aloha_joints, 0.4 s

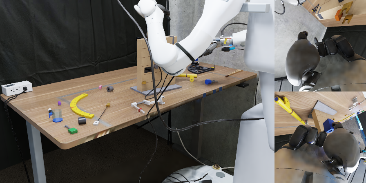R joints -105 -54 15 -136 -7 3 3, 374 -137 190, 14 58 -80, -99 12 -8, 28, tips -79 -145 223, -78 -182 224, -38 -138 130, -17 -140 127, 0 -149 119. L joints 43 36 5 -134 -5 22 -37, 473 12 414, -15 -80 -58, 98 -21 3, 33, tips -56 149 219, -57 191 220, -22 149 125, -2 151 121, 15 158 110. Camera -520 1135 496, 69 -64 -32, -68 -73 0
[0.759, 0.628, 0.090, -2.334, -0.081, 0.385, -0.652, 0.35, -0.056, 0.149, 0.219, -0.057, 0.191, 0.220, -0.022, 0.149, 0.125, -0.002, 0.151, 0.121, 0.015, 0.158, 0.110, -1.836, -0.951, 0.266, -2.370, -0.129, 0.046, 0.048, 0.29, -0.079, -0.145, 0.223, -0.078, -0.182, 0.224, -0.038, -0.138, 0.130, -0.017, -0.140, 0.127, 0.000, -0.149, 0.119]

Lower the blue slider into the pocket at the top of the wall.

[0.906, 0.522, 0.050, -2.337, -0.128, 0.212, -0.572, 0.38, -0.056, 0.150, 0.219, -0.057, 0.191, 0.220, -0.022, 0.149, 0.125, -0.002, 0.151, 0.121, 0.015, 0.158, 0.110, -1.772, -0.895, 0.257, -2.341, -0.009, 0.171, 0.018, 0.00, -0.079, -0.145, 0.223, -0.078, -0.183, 0.224, -0.038, -0.138, 0.130, -0.017, -0.140, 0.127, 0.000, -0.149, 0.119]
